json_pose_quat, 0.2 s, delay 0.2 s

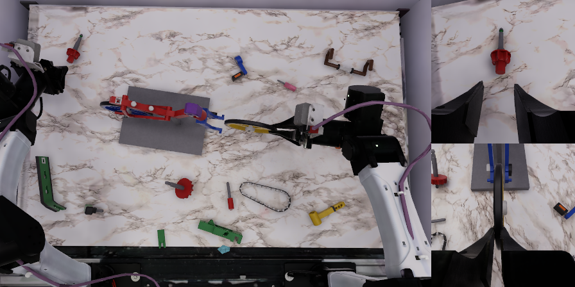R 393 -145 172, 17 93 -32, 98 -17 2, 10. L 577 421 81, 88 -20 -44, -23 -97 -2, 34. Camera 301 0 853, 8 -1 -100, 0 -100 1
{"right": {"position": [0.393, -0.145, 0.172], "rotation": [0.368, -0.619, -0.527, -0.451], "gripper": 0.010}, "left": {"position": [0.577, 0.421, 0.081], "rotation": [0.056, 0.841, -0.104, 0.528], "gripper": 0.034}}

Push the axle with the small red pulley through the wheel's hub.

{"right": {"gripper": 0.000}, "left": {"position": [0.577, 0.423, 0.057], "rotation": [0.064, 0.850, -0.101, 0.513]}}
